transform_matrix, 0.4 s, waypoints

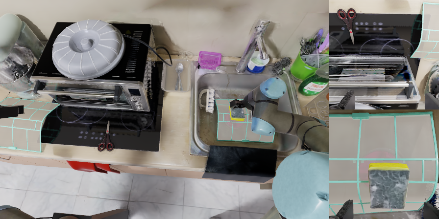R 612 -352 170, 22 1 -98, -2 100 0, 88. L 373 452 573, 48 2 -88, 0 100 2, 87. Camera 185 -32 1038, 41 7 -91, 8 -100 -4
right matrix: -0.976 -0.017 0.218 0.612 -0.016 1.000 0.008 -0.352 -0.218 0.004 -0.976 0.170; gripper: 0.088
left matrix: -0.877 -0.003 0.480 0.373 0.007 1.000 0.021 0.452 -0.480 0.022 -0.877 0.573; gripper: 0.087

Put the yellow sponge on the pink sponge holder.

right matrix: -0.978 0.004 0.207 0.623 0.001 1.000 -0.016 -0.349 -0.207 -0.016 -0.978 0.098
